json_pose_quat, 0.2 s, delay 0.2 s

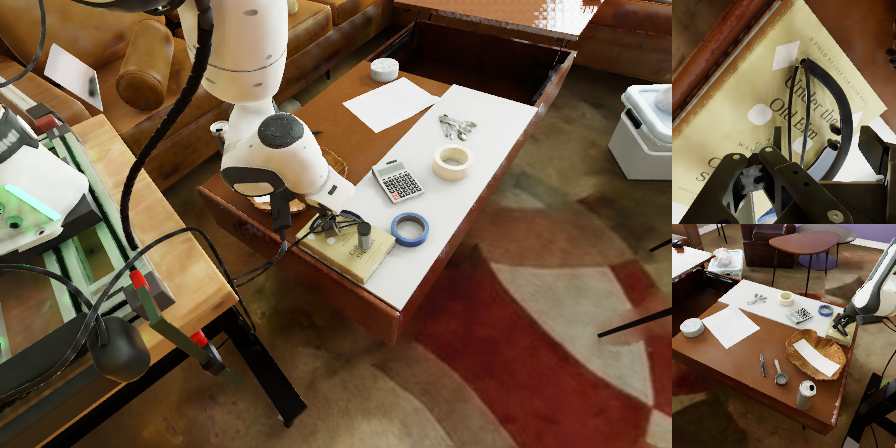R 436 -161 59, 27 9 -96, 53 82 22, 67. Camera 149 -591 699, 35 51 -79, 76 -65 -9
{"arm": {"position": [0.436, -0.161, 0.059], "rotation": [0.115, 0.292, 0.946, 0.082], "gripper": 0.067}}

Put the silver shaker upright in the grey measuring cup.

{"arm": {"position": [0.424, -0.162, 0.085], "rotation": [0.110, 0.294, 0.946, 0.078], "gripper": 0.068}}
